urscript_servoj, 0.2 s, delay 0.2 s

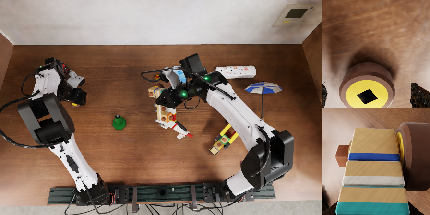R joints 24 99 84 -49 -37 -5, 329 13 195, 7 69 -72, 64 -59 -50, 31. L joints 21 131 103 -61 0 37, 411 414 26, 2 0 -100, -27 -96 -1, 82. Camera 14 29 860, 39 -2 -92, -2 -100 1
servoj([0.4260, 1.7244, 1.4670, -0.8631, -0.6417, -0.0841]) # right
rq_move(171) # right
servoj([0.3687, 2.2887, 1.8035, -1.0586, 0.0035, 0.6486]) # left
rq_move(33) # left

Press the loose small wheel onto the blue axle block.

rq_move(255) # right
servoj([0.3703, 2.3189, 1.8097, -1.0584, 0.0012, 0.6290]) # left
rq_move(32) # left
